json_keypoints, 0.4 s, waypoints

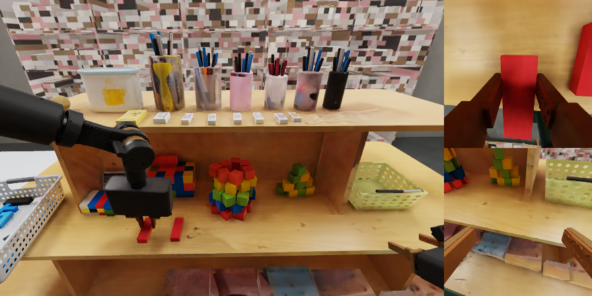R 437 -376 111, 85 24 -47, 26 -96 0, 72. L 539 212 47, 14 7 -99, 3 -100 -7, 23. Base. Camera 132 -3 482, 89 3 -45, 3 -100 -1
{"right": {"points": [334.6, -403.9, 166.9, 424.5, -331.2, 110.8, 448.9, -420.0, 110.4]}, "left": {"points": [523.0, 202.8, 165.4, 540.1, 190.0, 45.4, 538.6, 233.4, 48.4]}, "base": [0.0, 0.0, 0.000]}

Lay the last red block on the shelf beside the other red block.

{"right": {"points": [334.6, -403.6, 166.8, 424.7, -331.1, 110.7, 448.9, -419.8, 110.4]}, "left": {"points": [528.9, 195.8, 155.4, 545.3, 185.8, 35.4, 544.4, 224.0, 38.2]}}
